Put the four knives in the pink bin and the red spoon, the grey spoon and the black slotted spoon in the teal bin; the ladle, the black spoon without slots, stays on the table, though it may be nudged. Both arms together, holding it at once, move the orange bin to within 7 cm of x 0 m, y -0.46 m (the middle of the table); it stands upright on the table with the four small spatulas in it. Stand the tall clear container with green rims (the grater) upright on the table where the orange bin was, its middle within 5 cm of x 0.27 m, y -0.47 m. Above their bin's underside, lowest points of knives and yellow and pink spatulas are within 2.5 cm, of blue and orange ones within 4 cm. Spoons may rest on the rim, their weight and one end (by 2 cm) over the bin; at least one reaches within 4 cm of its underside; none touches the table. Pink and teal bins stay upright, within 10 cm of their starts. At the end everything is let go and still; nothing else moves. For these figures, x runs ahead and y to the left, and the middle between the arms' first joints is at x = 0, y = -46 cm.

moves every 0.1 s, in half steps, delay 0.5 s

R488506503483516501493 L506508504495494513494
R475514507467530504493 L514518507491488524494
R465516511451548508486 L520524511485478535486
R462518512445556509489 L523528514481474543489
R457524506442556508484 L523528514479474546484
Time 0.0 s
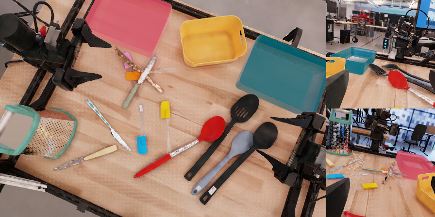C580 R562627257409505540538479590080 L465618305598491480479488403080

R456528510441556506489 L526530515478474549490
R455532506441554504485 L524534511479474548487
R454534505440554502491 L523536512480474550491
R456530504441554504489 L523538512480474550489
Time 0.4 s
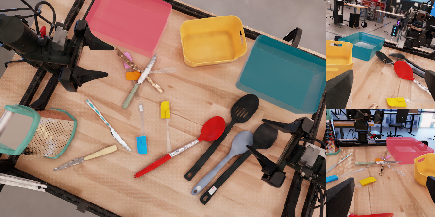C580 R556630259423517562564505577065 L469622308599512493496477403065

R457530506441554504493 L523538512480474550493
R459530505441554504492 L524538509480476550492
R458530503441554504495 L523534512480476550495
R458530503441554504495 L522534510480476550495
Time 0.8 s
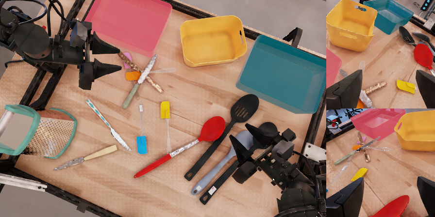C580 R548636261450544575587530540047 L474629311589545507524467409048

R458530503442554503500 L520536511480474550500
R455528502441554504500 L521536513480474550500
R456528499441554504500 L520536511480474550500
R457528501441556504500 L520534511480474550500
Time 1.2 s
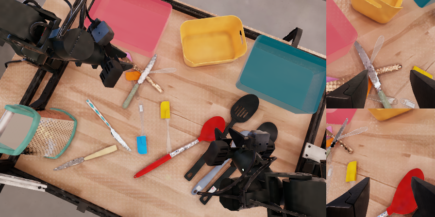C580 R540643263477572566592539489037 L480638314565575513551470419038

R457528501441554504500 L517532510482476549500
R462522499449546503500 L514526507484480539500
R471520497457538501500 L511520504487484532500
R483510496477520501500 L507510501492492517500
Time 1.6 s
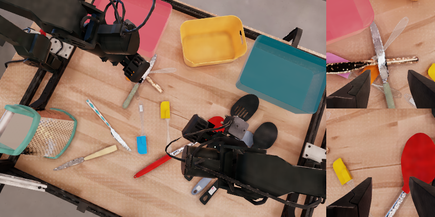C580 R532649263496593537577527442035 L484646317533594511573482434036

R493502499492506501500 L500504500498496505500
hold
hold
hold
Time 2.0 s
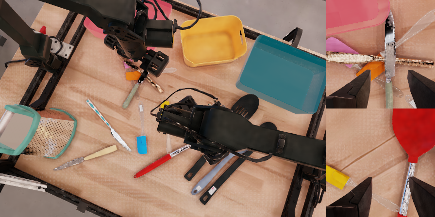C580 R524655263502600504552502414035 L487652319504600504585499447036

hold
R487510471 L486508473
R473518442 L474516444
R463544424 L468546427498500501500
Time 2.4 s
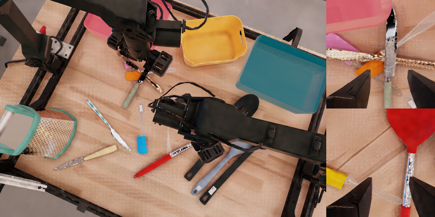C580 R524655263501600500548500413035 L487652319501600503586500449036

R461568425 L468570427
R475574456 L480576459
R490568487 L494568485
R499550503 L503548501
R501534502 L502532499
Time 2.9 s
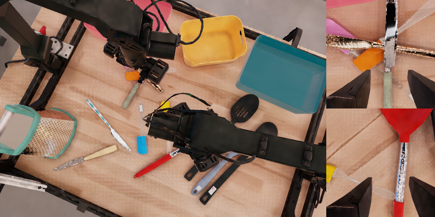C580 R519659253501600500549500413035 L483656310501600503586501448036

R499514498500500500466 L500516500500500500465
R498508501500502500466 L498508501500502500465
R498500501501500502479 L500502500500500500478
R500498500500500500488 L500500500500500500488
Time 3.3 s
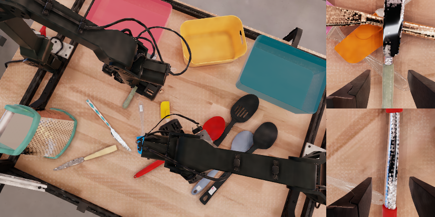C580 R516673248501600500548500412035 L481669305502600503586500449036

R502480499500500500488 L504484500500500500488
R502460499500500500488 L509466501500500500488
R509430505 L517432504
R516408511 L519410505
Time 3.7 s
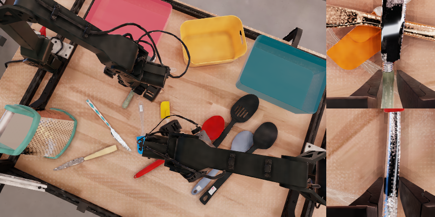C580 R517675248502600500548500413013 L480671305502600503586500448013

R520414515 L519414503
R524434516 L513430501
R515466509 L507462501
R505488502 L503486501
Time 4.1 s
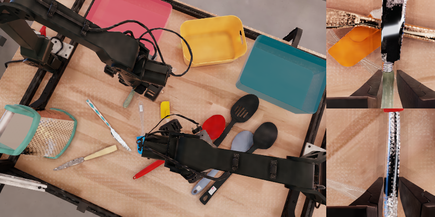C580 R517668248501600500548500412013 L483665305502600503586500449013

hold
hold
hold
hold
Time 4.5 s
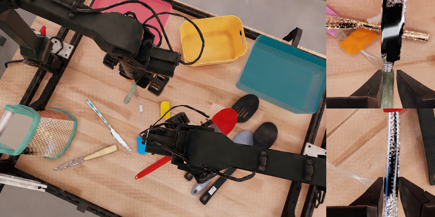C580 R521654251502600500548499412013 L485651305501600503586500449013

R530482513501478502490 L493494518498514501490
R559466531503456503490 L485488537498530501490
R586452543504434505490 L474482557497546499490
R601446548504424505490 L468480568497554499490
R609448551505420502490 L466478573496560500490
R609450551503420503490 L466478573496560500490
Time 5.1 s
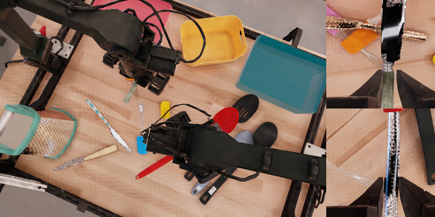C580 R522654252501600500551500414013 L485651307501600503585500447013

R608462549500420500490 L466478572496560500490
R608472549497418499490 L466478573497560499490
R608486549494418496490 L466478573497560497490
R608496549491420493490 L467476575497560497490
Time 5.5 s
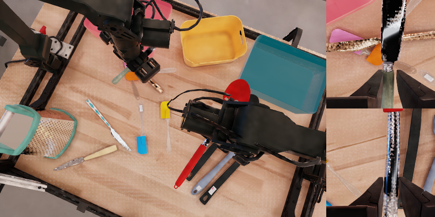C580 R540643262497600501586503450013 L481647319501600498561498420013

R608510547488420488490 L467488575497560497490
R608520549487422486490 L469502574497560499490
R606532548485424480490 L474540561497550499490
R606542550483424477490 L480570550498538501490
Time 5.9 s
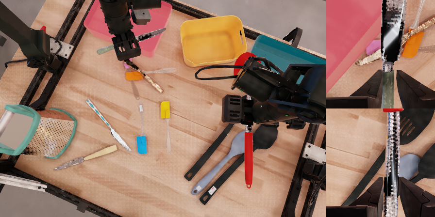C580 R562636272498600494600502503013 L476643332500600493523493403013

R606550548483424477490 L487590532498524501490
R606552550483424477490 L493594520498516501490
R588570543487436480490 L498588510499506503490
R570588537488448483490 L500578504
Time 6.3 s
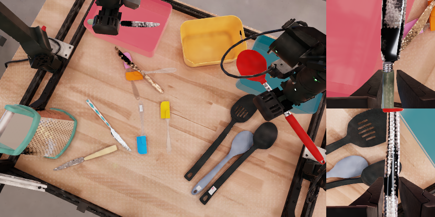C580 R582639281511598485584499555013 L470644344498599488483488402013

R537580521493472490490 L502556504
R512562508498490496490 L501540502
R500530500500500500514 L503520501500502500514
R500512500500500500513 L500510500500502500513
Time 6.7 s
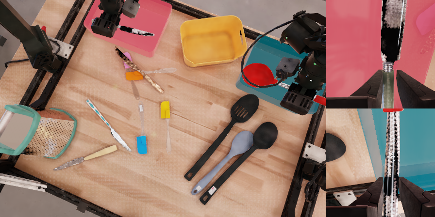C580 R603651290533593484546499589014 L468662347495599487471486405012

R502502499500500500511 L503500501500500500511
R500500500
hold
hold
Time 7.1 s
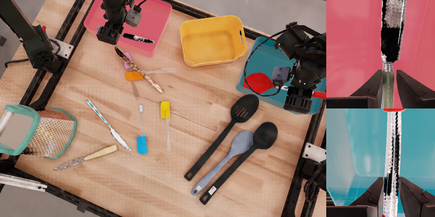C580 R607664292538592486535500594014 L468671347495599486472486405013

hold
hold
hold
R500492500 L505460487501506497500
